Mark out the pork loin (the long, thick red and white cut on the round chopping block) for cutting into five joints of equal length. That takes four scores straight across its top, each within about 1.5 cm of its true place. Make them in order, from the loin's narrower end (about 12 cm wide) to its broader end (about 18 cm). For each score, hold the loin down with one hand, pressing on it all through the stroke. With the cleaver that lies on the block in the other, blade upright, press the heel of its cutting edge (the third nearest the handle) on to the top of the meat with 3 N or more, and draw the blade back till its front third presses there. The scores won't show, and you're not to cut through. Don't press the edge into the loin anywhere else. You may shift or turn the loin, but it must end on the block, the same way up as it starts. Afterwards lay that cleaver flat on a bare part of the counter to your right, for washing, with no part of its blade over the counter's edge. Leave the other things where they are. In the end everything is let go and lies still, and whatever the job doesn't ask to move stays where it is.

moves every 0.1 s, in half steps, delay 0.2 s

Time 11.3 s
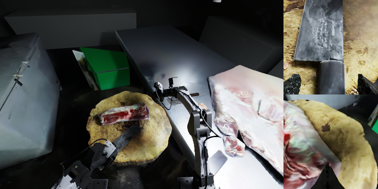C548 R520661401414545522525500597000 L456695310538575554575510434066

R487498491497494505500 L495524495494500508500
R489498490495494505500 L494524493494500508500
R489498490497494505500 L497516495495500505500
R489498490497494505500 L499516494
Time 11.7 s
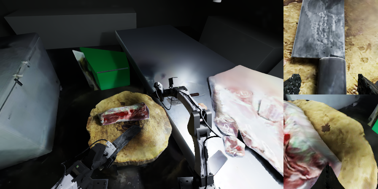C548 R520661401414545522525500597000 L456698310535577553575511435066

R489498490497494505500 L499518496497500503500
R489498490497494505500 L499522494495502503500
R489498490497494505500 L499522496
R490498492497494503500 L499522496
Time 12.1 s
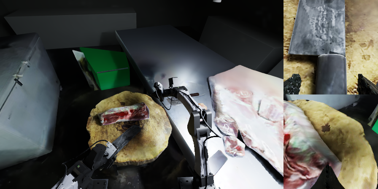C548 R520661401413545522524500597000 L455700309534578552575511435066

R492500494497496503500 L501518498
R495500497 L501518498
L501518498
L501516498
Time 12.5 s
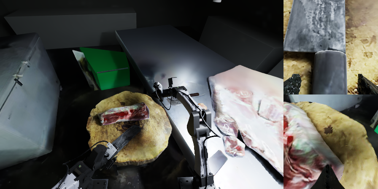C548 R519661400412544520523501597000 L455702309534579552575510435066

L501518498
L501518498
L499516496
L499516496
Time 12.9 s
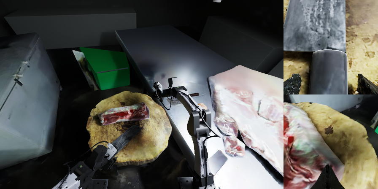C548 R519661400412543520522501597000 L455705309534579552575510435066

L499520496
L499520496
L496526493495502503500
L500500500500500500500
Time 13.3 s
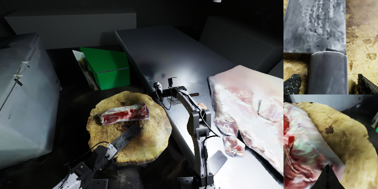C548 R519661400412544519522502597000 L456705310536577553575511435066

L500500500
hold
L497504497
L500494502500500500460
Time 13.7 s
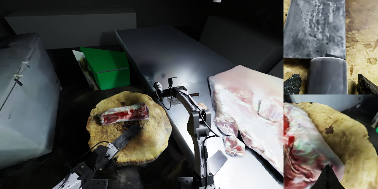C548 R519661400412544519522502597000 L457705311536576554575511435066

L503488503502500500460
L507474511507500496460
L511460518511500493463
L511462518511500493463
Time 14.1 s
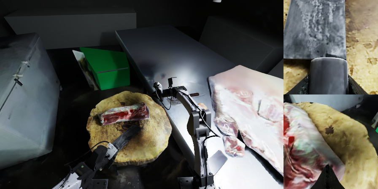C548 R519661400412544519522502597000 L456705311536576554575511435038

L511462520511500493463
L513464519511500493490
L513464519511500493490
L513464519511500493490
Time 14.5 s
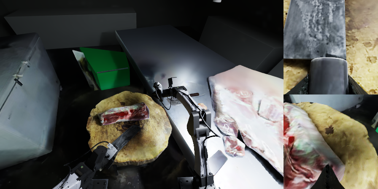C548 R519661400412544519522502597000 L456705310536576554575511435038

L511464520511500493490
L511448520511500493490
L513432519511500493490
L514404521511500493490
L517378525511500493490
L518356529514500490490
L523340535519500487490
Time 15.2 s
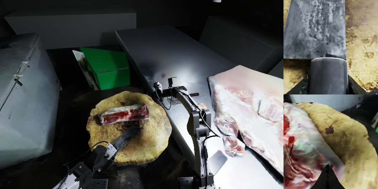C548 R519661400412544519522502597000 L455702308533580550575510435038

L526362539525500483490
L526366539527500483490
L523370533523502484490
L522368531523502486490
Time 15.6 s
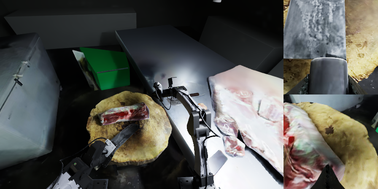C548 R519661400412544519522502597000 L455690309533580550576510435038

L528368536525502483490
L530384538527502483490
L527402534525502483490
L525416533523502484490
